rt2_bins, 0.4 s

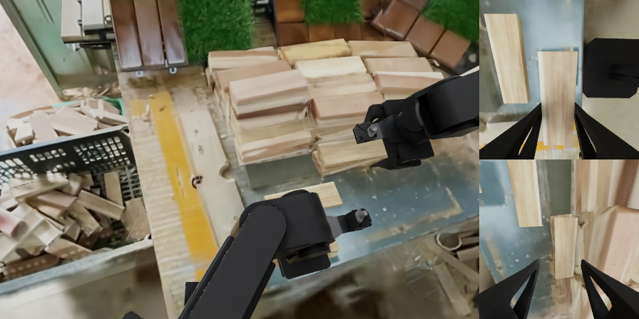R 604 -189 94, 19 16 -97, 98 0 19, 67. L 465 0 51, 0 -20 -98, -100 -2 0, 47. Camera 392 173 583, 41 -21 -89, -23 -97 12

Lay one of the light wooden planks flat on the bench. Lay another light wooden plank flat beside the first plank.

0 130 123 125 127 129 126 79 127 110 125 127 128 128 167
